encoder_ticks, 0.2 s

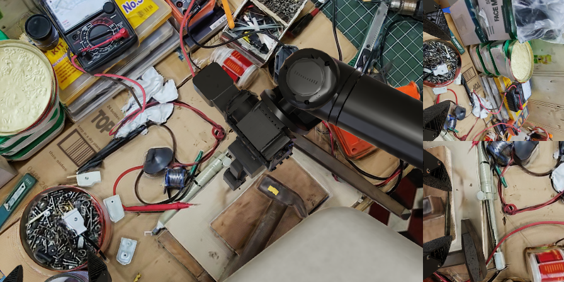R joints -26 -22 47 -80 -103 70 -69, 291 -113 68, -7 -3 -100, 32 -95 1, 71. L joints 59 14 3 -143 10 26 1, 260 222 227, 79 -14 -60, -17 -98 0, 92. Camera 173 19 1162, 17 -7 -98, -37 -93 0
1749,1794,2584,1143,875,2844,1260,71,2718,2211,2082,424,2166,2346,2058,92

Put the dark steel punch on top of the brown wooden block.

1753,1834,2595,1131,840,2838,1195,59,2718,2211,2082,424,2166,2346,2058,92
